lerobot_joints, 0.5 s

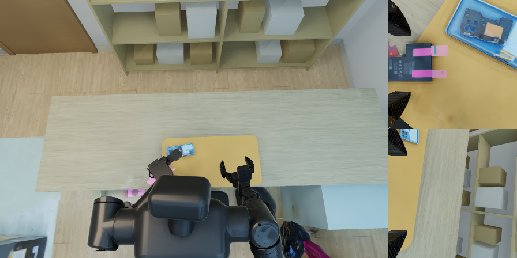R joints 58 -15 -3 -144 -9 23 -2, 277 -230 219, 83 11 -55, 15 -99 3, 105. L joints 4 11 -41 -101 -75 79 -77, 244 139 33, 0 0 -100, -80 -60 0, 84. Camera 46 -44 1406, 31 1 -95, -2 -100 -1
{"right_j1.pos": 58.4, "right_j2.pos": -14.6, "right_j3.pos": -3.3, "right_j4.pos": -143.8, "right_j5.pos": -9.0, "right_j6.pos": 23.0, "right_j7.pos": -1.9, "right_grip.pos": 100, "left_j1.pos": 3.6, "left_j2.pos": 10.9, "left_j3.pos": -41.3, "left_j4.pos": -100.8, "left_j5.pos": -75.1, "left_j6.pos": 78.5, "left_j7.pos": -76.7, "left_grip.pos": 80}

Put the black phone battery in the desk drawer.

{"right_j1.pos": 58.4, "right_j2.pos": -14.6, "right_j3.pos": -3.3, "right_j4.pos": -143.8, "right_j5.pos": -9.0, "right_j6.pos": 23.0, "right_j7.pos": -1.9, "right_grip.pos": 100, "left_j1.pos": 3.4, "left_j2.pos": 8.4, "left_j3.pos": -40.0, "left_j4.pos": -99.1, "left_j5.pos": -77.1, "left_j6.pos": 78.1, "left_j7.pos": -77.2, "left_grip.pos": 80}
